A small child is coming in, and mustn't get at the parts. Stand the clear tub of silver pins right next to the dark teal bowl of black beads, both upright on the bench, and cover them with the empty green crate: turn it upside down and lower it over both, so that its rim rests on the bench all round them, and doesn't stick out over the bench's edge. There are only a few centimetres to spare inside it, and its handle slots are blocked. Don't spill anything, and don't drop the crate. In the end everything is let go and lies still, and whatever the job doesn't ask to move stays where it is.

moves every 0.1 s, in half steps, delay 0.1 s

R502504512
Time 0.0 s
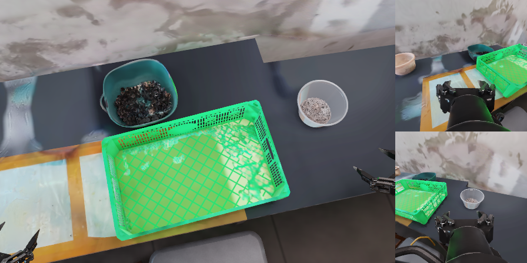C570 R609727317453558566582502557088e634695178 L393726274517556581598499480088e425690134

R501506522497502501500
R502514546494504504460e541462542
R505520565493504506460e552450561
R508534582488506508460
R510536598487508510474
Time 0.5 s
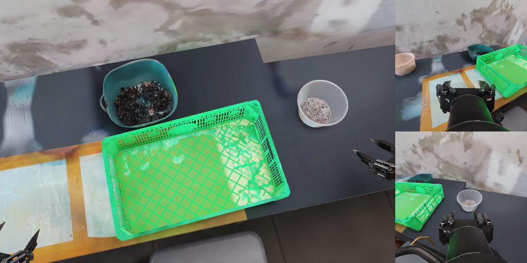C570 R610730328453559565584507554051e642689189 L393726274517556581598499480088e425690134

R511534607488508508486e552462616
R513536608488510508494e545448619
R514542604486508507500
R517540603486508507500
R517532592489510506500
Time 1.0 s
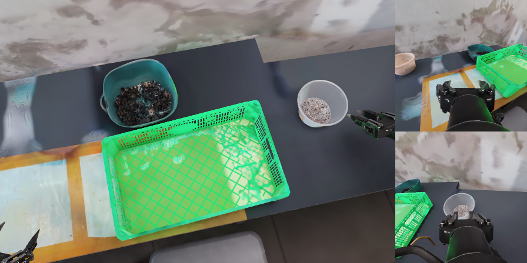C570 R611739355452562562586520547031e653681217 L393726274517556581598499480088e425690134

R516526579491508505500
R512520553492504503500e500472565
R510512537495504502500e499478543
R508508517
R505504504
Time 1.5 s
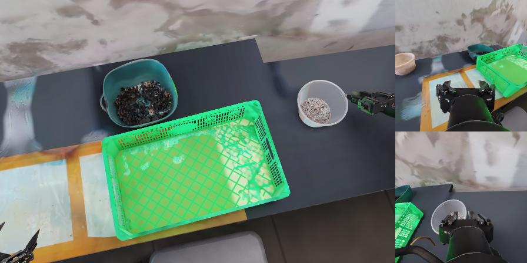C570 R613743370452564560587527541031e654676236 L393726274517556581598499480088e425690134

hold
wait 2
R498506504
R495514507
R487532514
R483544519
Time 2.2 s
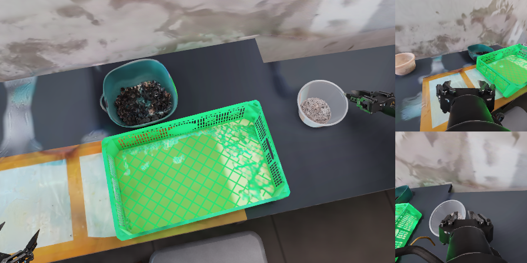C570 R612746372452564561587526541031e654675239 L393726274517556581598499480088e425690134

R481550520
R483550519
R487540514
R494528508
R498514504500500500468
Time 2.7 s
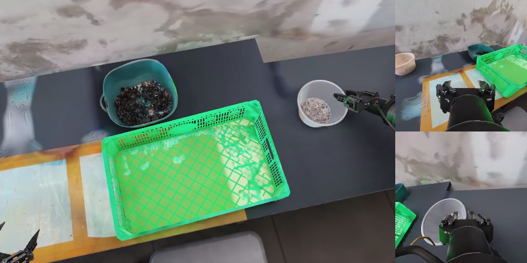C570 R608755377452564560587527541031e653673247 L393726274517556581598499480088e425690134

R500506500500500500468
R501504498498500499480
R501502498498500499492
R501502498500500500492
R501502498500500500492
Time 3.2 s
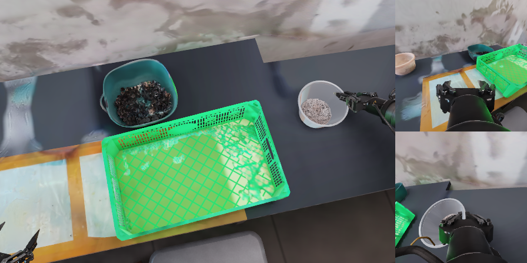C570 R608756377452564560587526541008e653673248 L393726274517556581598499480088e425690134

R496486500
R491470501
R485456504
R480444511
R485460509
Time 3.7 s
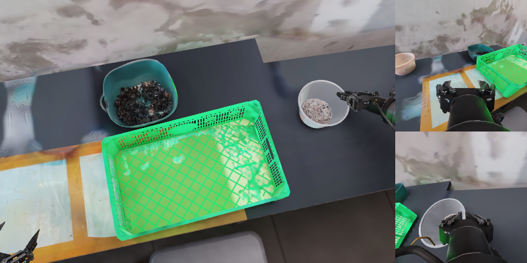C570 R607752376453566559588527540008e653673246 L393726274517556581598499480088e425690134

R492478508
R498490506
R498490506
R498490506
R498490506
R498490506
R498492504
R499494502
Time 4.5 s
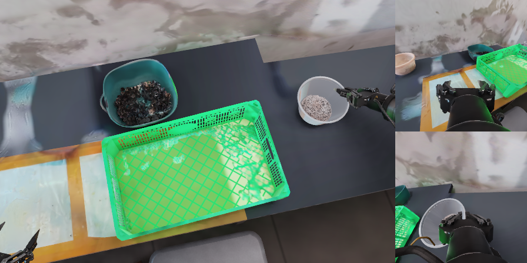C570 R605749377453565560587526541008e653673246 L393726274517556581598499480088e425690134

hold
hold
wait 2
R489500510
R481500520500498500492
R453500543500494500492
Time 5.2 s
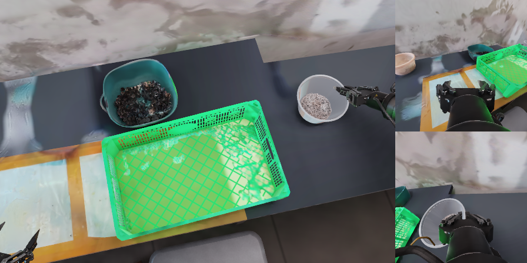C570 R604748379452564560587526541008e652673248 L393726274517556581598499480088e425690134

R438504558498494499492
R420506566498492499492
R416508568498492499492
R410510564499492497492
R406508557501492498492
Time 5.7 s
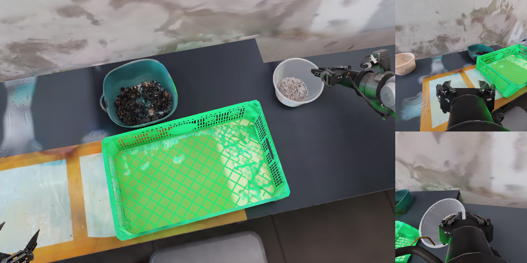C570 R585748394448564556584527547008e645670268 L393726274517556581598499480088e425690134

R397506547500490500492
R393506541500490500492
R388508528500490500492
R384510518498490499492
R383510504498490499492e448492554
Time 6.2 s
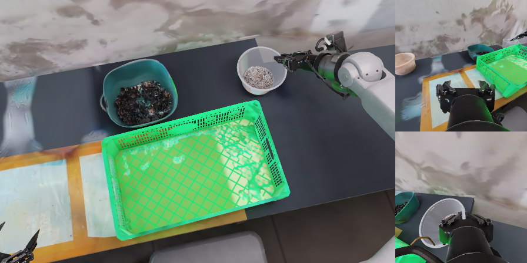C570 R554749405443564551579526555008e632669288 L393726274517556581598499480088e425690134

R382508497500490500492e452490547
R389512485501492498492
R389514474500492500492
R404524470498492499492
R419528472
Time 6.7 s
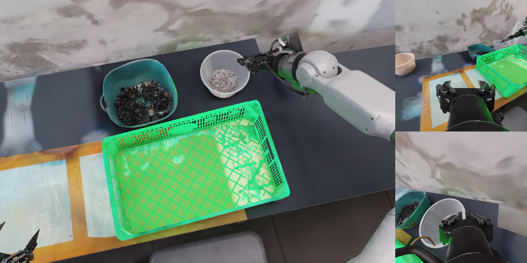C570 R528751403440564548575526560008e622668297 L393726274517556581598499480088e425690134

R450528481
R466528483
R486520492
R492514494
R495508496500500500520
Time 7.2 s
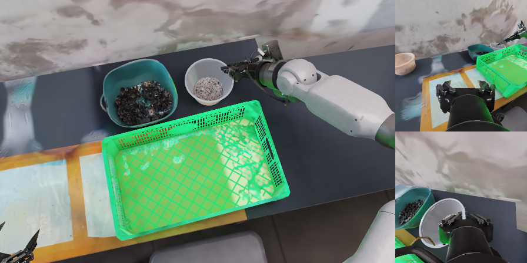C570 R518756399439564547575526561008e618670301 L393726274517556581598499480088e425690134

R497508497500500500520
R500510496498498499516
R503514493498498499505
R506516496
R505516493
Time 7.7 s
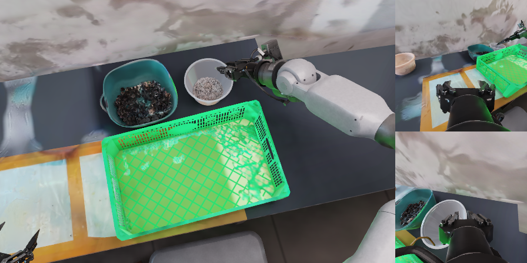C570 R517755399438563547574527562027e618670301 L393726274517556581598499480088e425690134

R504512495
R502506496
R503506499
hold
hold
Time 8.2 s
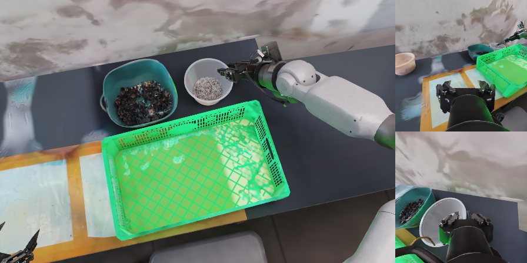C570 R517756399439564546574526562027e618671301 L393726274517556581598499480088e425690134

hold
hold
R503490497
R508480492
R519456486 Le495464496
R527438479 Le496452494
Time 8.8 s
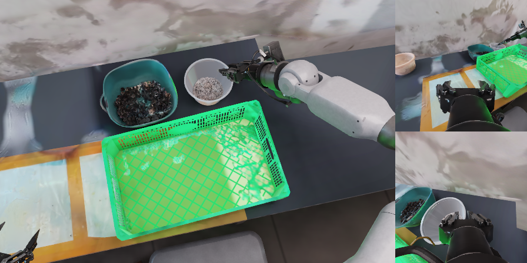C570 R519754398439564546574526562027e620670299 L393726275517556581598499480088e425689134

R548432470501500503540 L499506497
R560434461502498505540 L500500500
R584452451503496508540
R594470443504494511529 Le494452498
R608484440504494511518 Le494446498
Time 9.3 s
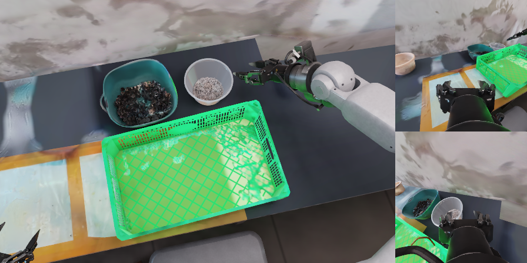C570 R539740387435560546571529564079e636667281 L393725275517556581598499480088e425684134

R610484441503494512508 L499506497
R604490436503496512500
R595496430505496513500
R569508410504492515500 L509502499502502496500e501468498
R554518399504492515500 L521510496503504493500e502466496
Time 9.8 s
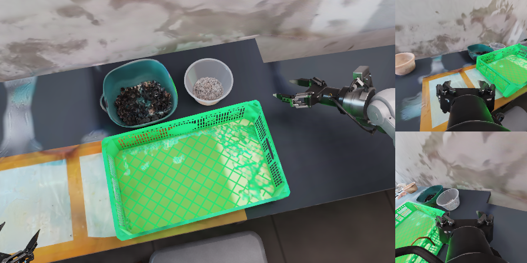C570 R563739371426551544565533569086e650671257 L394726274518556581598498480088e424679133

R537532383504492517500 L544528488502508486500
R529536377506492518500 L564538482504512480500
R524538373504490517500 L581546478507514475500
R524538373504492517500 L590550478508516471500
R521534376504492517500 L595550477507518468500
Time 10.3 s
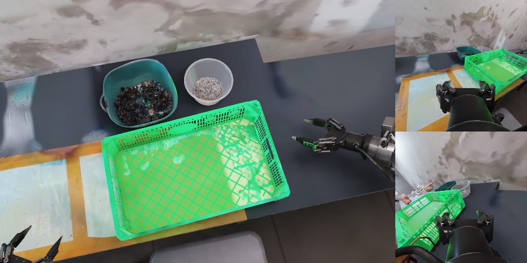C570 R572747341416537540553538576086e654675233 L409733271535548581594485469088e426677132

R515532374504492517500 L593550477507516468500
R496520377504494515500 L594550479507516468500
R485514374503494512500e488504416 L595552477507516468500
R470500387502494512500e486504422 L583548479507516473500
R465490404502496510500 L573542481507514475500
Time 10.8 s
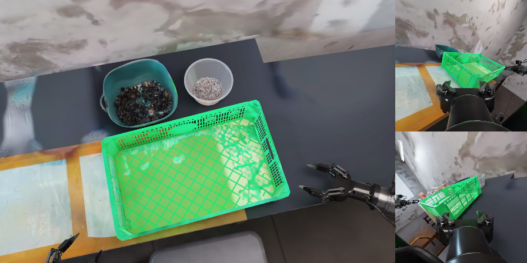C570 R573753308410525536543541580086e653675214 L434745266558529576580464452088e423681134

R470488433503496508500 L550530489503508482500
R480494455500498504500 L532520492501504487500
R489496480 L512508497
R496496494
hold
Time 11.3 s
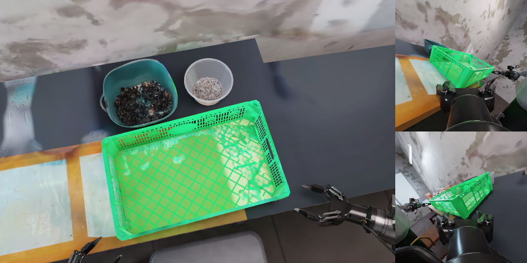C570 R568752295408521534540542581086e651674204 L444751264566520572572456446088e420685137

hold
hold
hold
hold
hold
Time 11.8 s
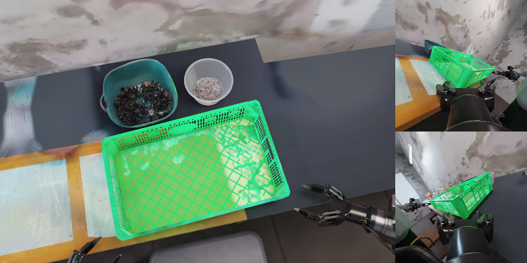C570 R568751295408521534540542581086e651674204 L443751264566520573572456446088e419685137

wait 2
R488504503 L510504507
R476506505 L518506514
R450510505 L540508528
R432514506 L555510539
R429508498 L562504533
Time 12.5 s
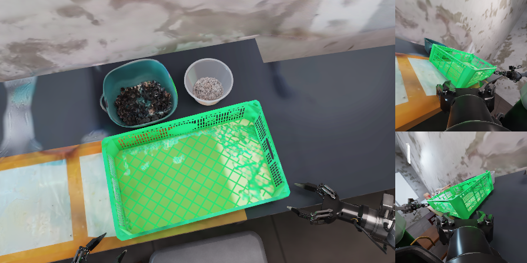C570 R562753297409521535541542581086e652674207 L448753268565521573573456448088e418687138

R436504492 L559498525
R455498489 L545496513
R471494487 L533492503
R483482484 L519480495
R483470478501498503500 L516466489503504499500
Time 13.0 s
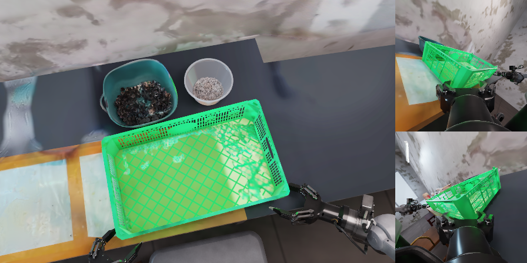C570 R552754297409522536542542581088e652675210 L456754272564521574574457448089e417689139

R478434469507498505500 L507432483508506501500
R473408462510496507500 L502404481513506501500
R467386471517498507500 L496384489518508503500
R464378478524498506500e458502406 L492378499524508506500
R458380497527498507500e467520434 L487382520530508506500
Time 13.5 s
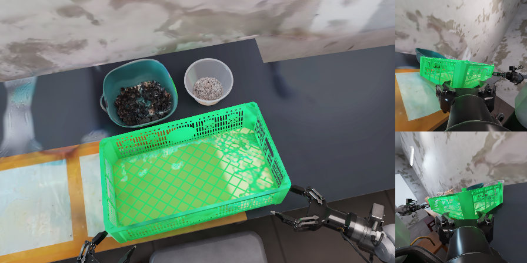C570 R549733292410515540543534584088e647673194 L453732270565514574574465442090e422684135

R455384520531498509500 L484388537530508506500
R452396545527498507500 L485400561525508507500
R453408558521498507500 L485412576522508505500
R456422568511494505500 L485426585514506504500
R458434571506494502500 L489436587506506502500
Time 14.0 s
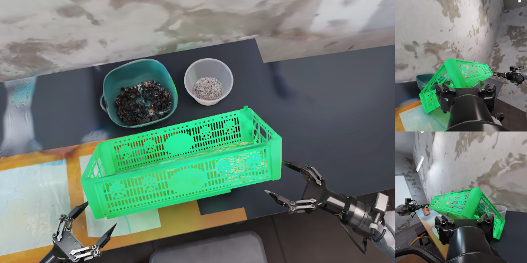C570 R542712305411504545544521587088e646678193 L446711284566504575574478436090e416688140

R467448566501494498500 L498448575500508500500
R471460557494494498500 L504458567496508500500
R476476540486494498500 L509474545486506498500
R480488522477494497500 L512482529478506495500
R485496504482496497500 L513490510483506495500
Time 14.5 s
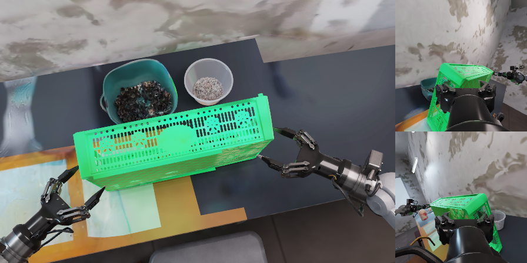C570 R538704322410511543544530584088e652681212 L441704303567511574573469439091e400688155

R489496495490496498500 L513494501490506498500
R499502491498496499500 L503502493497504501500
R511504490504494500500 L492504488
R519520486514496497500 L488520477514504508500
R525538487525500493500 L482536475522502516500
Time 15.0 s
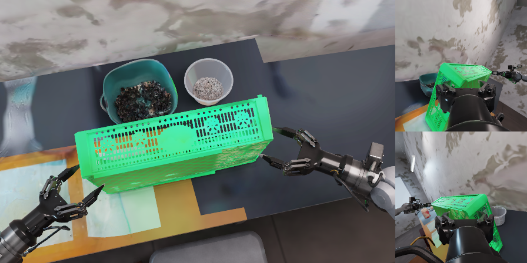C570 R539705321409512541542529586088e653681213 L441704302569513571571469437090e398687157

R518572488531502489500 L489570480525498522500
R509594493536502487500 L496590489530496526500e513518490
R503606499534504486500 L502606496527496524500
R499610506532506486500e510500559 L499604506525496524500
R498586504520502489500 L500580504516498518500
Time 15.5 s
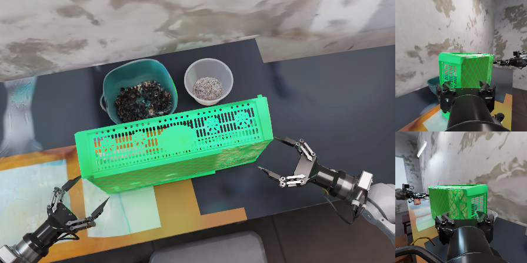C570 R542727320412507547546491588088e653679216 L438727299564508576576507435089e400690155

R500556504512502492500 L501554503510498511500
R502526505508502497500 L501524503506498507500
R502510501 L502506501
R501502503
L499496502
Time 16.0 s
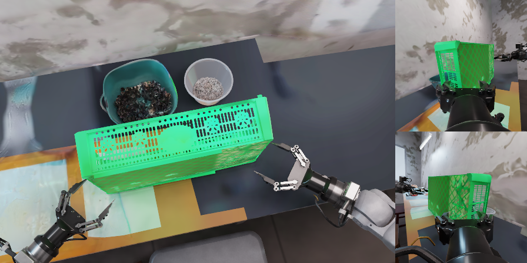C570 R542733320413507548547485587088e654679223 L438734300563509577576513436089e398691158

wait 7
R497508501506500496500 L501508503505502504500
R495518502511500494500 L502516505509502508500
R486522496516500494500 L508526508512502512500
R479526493518500493500e501508533 L514528508514504513500
R475516487512500497500e499514517 L520518504509502508500e513542499
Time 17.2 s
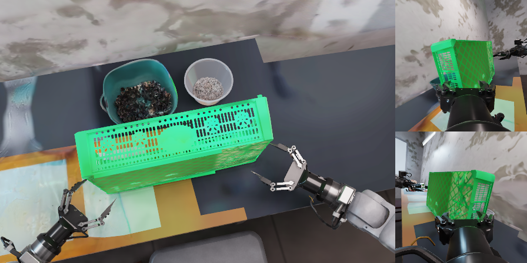C570 R540737321413506549546475585088e654679227 L439736301564507577573524437089e398693159

R477502488 L523508501e526546485
R482490492497498501500 L518488503499500497500
R483482493493496501500 L516482503493502495500
R484462502479496504500e498510464 L516462509483504488500
R482444512469498506500e498510460 L516448518473502482500e488478508
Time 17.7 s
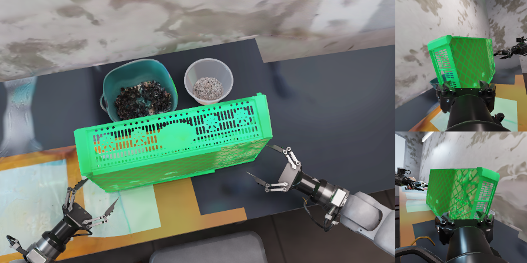C570 R537737322414511550548480586088e654681229 L440736303562510577575519437089e398696160

R478430525464500508500 L513436532467502479500e478478521
R475432533459498509500 L511436540464502478500
R474436541459498509500 L509442550463500480500
R475442548459500509500 L509448554464500478500
R475452553457500508500 L509454556464500478500
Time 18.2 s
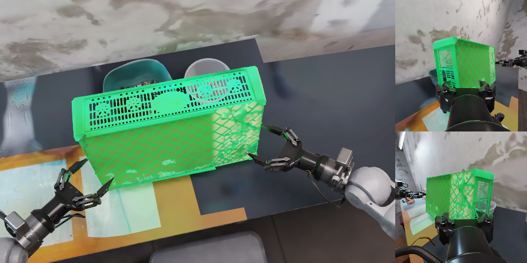C570 R535725334415524547552519583088e654680231 L439724315563524574578480440090e391688169

R473458552457500508500 L505464559461498479500
R475464553458502506500 L505468559461496479500
R478468551458502506500 L506470557462496477500
R478470545460502507500 L507474549464496478500
R480474541461504505500 L508480543465498481500
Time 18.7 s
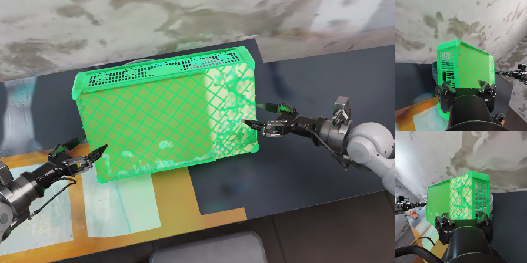C570 R532720347416537540554551567088e652673248 L437719329564536568574448458091e383677187

R481478524472502503500 L510484528475500487500
R482478512485498504500 L510486517484500491500
R486486498494496504500 L513490506492502492500
R485486494 L515490500
R487486490 L516492498
